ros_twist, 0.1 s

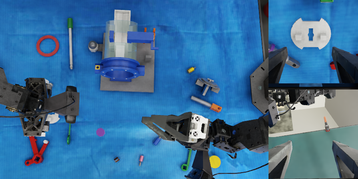R -115 -52 238, 17 95 25, -2 -25 97, 50. L -73 236 45, -1 0 -100, -100 -1 1, 54. Camera -168 -2 809, 21 -2 -98, 1 -100 2

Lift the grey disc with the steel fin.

right_twist: {linear: {x: 0.000, y: 0.000, z: 0.000}, angular: {x: 0.00, y: 0.00, z: 0.00}}
right_gripper: {position: 0.050}
left_twist: {linear: {x: 0.005, y: -0.017, z: 0.013}, angular: {x: -0.03, y: -0.01, z: -0.02}}
left_gripper: {position: 0.054}
